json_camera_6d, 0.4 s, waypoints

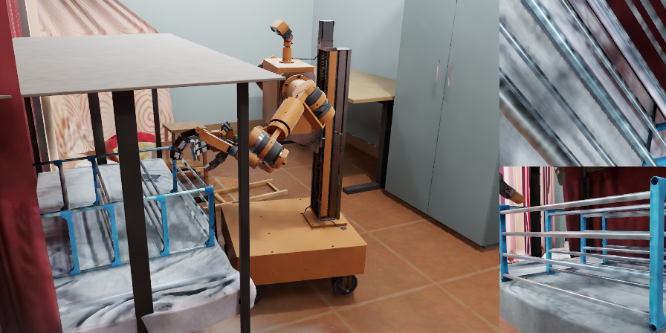R -180 -140 2565, 23 22 -95, 56 -83 -6, 114, tips -130 -31 147, -226 -161 109, -204 -194 105, -175 -219 94. L -215 -4 2020, -34 92 18, -81 -19 -56, 92, tips -134 49 136, -184 152 123, -160 181 123, -132 205 111. Base. Camera 964, 0 -94 -34
{"right": {"position": [-0.180, -0.140, 2.565], "rotation": [0.797, 0.516, 0.314, 0.558, -0.827, -0.059], "gripper": 0.114, "thumb": [-0.130, -0.031, 0.147], "index": [-0.226, -0.161, 0.109], "middle": [-0.204, -0.194, 0.105], "ring": [-0.175, -0.219, 0.094]}, "left": {"position": [-0.215, -0.004, 2.020], "rotation": [0.486, 0.333, -0.808, -0.805, -0.188, -0.562], "gripper": 0.092, "thumb": [-0.134, 0.049, 0.136], "index": [-0.184, 0.152, 0.123], "middle": [-0.160, 0.181, 0.123], "ring": [-0.132, 0.205, 0.111]}, "base": [0.000, 0.000, 0.000]}

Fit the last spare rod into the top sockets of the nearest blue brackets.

{"right": {"position": [-0.180, -0.140, 2.565], "rotation": [0.797, 0.516, 0.313, 0.559, -0.827, -0.059], "gripper": 0.114, "thumb": [-0.131, -0.031, 0.146], "index": [-0.225, -0.161, 0.110], "middle": [-0.203, -0.194, 0.105], "ring": [-0.174, -0.219, 0.094]}, "left": {"position": [-0.217, -0.009, 2.025], "rotation": [0.486, 0.333, -0.808, -0.807, -0.183, -0.561], "gripper": 0.114, "thumb": [-0.133, 0.041, 0.141], "index": [-0.207, 0.171, 0.111], "middle": [-0.182, 0.201, 0.109], "ring": [-0.153, 0.225, 0.098]}, "base": [0.000, 0.000, 0.000]}
